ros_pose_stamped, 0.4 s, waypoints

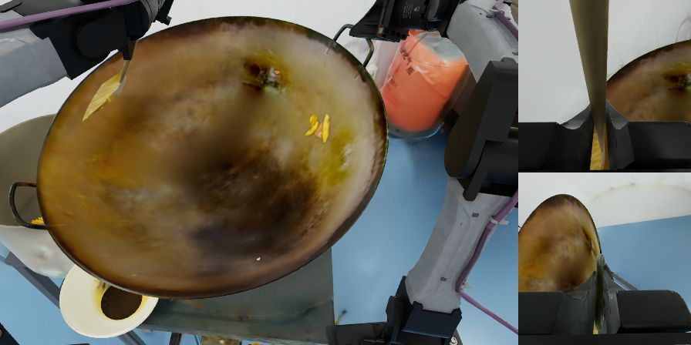R 518 -301 1049, 75 57 -34, 42 -80 -43, 8. L 442 62 1169, 99 -13 -8, -15 -87 -47, 12. Camera -142 -40 1418, 63 -8 -77, -8 -100 4
right_pose: {position: {x: 0.5180, y: -0.3014, z: 1.0490}, orientation: {x: -0.816, y: -0.073, z: -0.485, w: 0.307}}
right_gripper: {position: 0.0080}
left_pose: {position: {x: 0.4422, y: 0.0618, z: 1.1689}, orientation: {x: -0.700, y: 0.223, z: -0.667, w: 0.121}}
left_gripper: {position: 0.0122}

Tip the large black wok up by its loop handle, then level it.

right_pose: {position: {x: 0.5235, y: -0.3171, z: 0.9855}, orientation: {x: -0.831, y: -0.042, z: -0.438, w: 0.340}}
right_gripper: {position: 0.0000}
left_pose: {position: {x: 0.4277, y: 0.0164, z: 1.1241}, orientation: {x: -0.686, y: 0.303, z: -0.646, w: 0.140}}
left_gripper: {position: 0.0000}
